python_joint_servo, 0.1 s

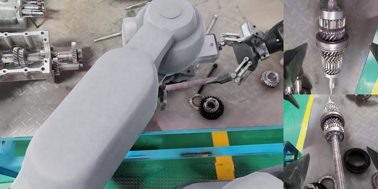R joints -144 -65 91 107 80 -5 -9, 338 211 140, -6 83 -55, 100 7 0, 79. L joints 141 -10 -110 -137 0 41 74, 293 351 144, 24 2 -97, -96 -11 -25, 83. Camera 10 389 710, 42 -2 -91, -5 -100 0
right.servo_j([-2.520, -1.129, 1.584, 1.875, 1.396, -0.087, -0.161])
right.gripper.move(0.079)
left.servo_j([2.458, -0.172, -1.922, -2.397, 0.004, 0.718, 1.298])
left.gripper.move(0.083)

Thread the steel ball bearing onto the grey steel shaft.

right.servo_j([-2.511, -1.117, 1.583, 1.883, 1.397, -0.090, -0.171])
right.gripper.move(0.080)
left.servo_j([2.449, -0.167, -1.929, -2.403, -0.001, 0.725, 1.296])
left.gripper.move(0.084)
